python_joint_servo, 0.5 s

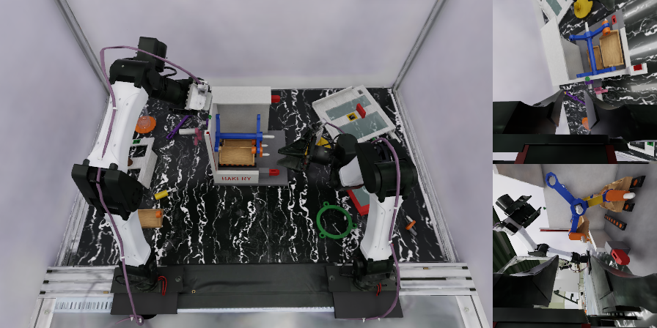R joints 7 119 41 77 -66 88, 344 -90 134, 30 95 0, 2 -1 -100, 62. L joints -11 109 123 -75 42 95, 417 148 301, 24 -72 -66, -82 22 -54, 42. Camera -183 11 959, 52 1 -86, 0 -100 -1
right.servo_j([0.115, 2.085, 0.721, 1.342, -1.149, 1.528])
right.gripper.move(0.062)
left.servo_j([-0.191, 1.899, 2.142, -1.316, 0.725, 1.666])
left.gripper.move(0.042)

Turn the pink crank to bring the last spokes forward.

right.gripper.move(0.063)
left.servo_j([0.000, 1.910, 2.005, -1.415, 0.776, 1.746])
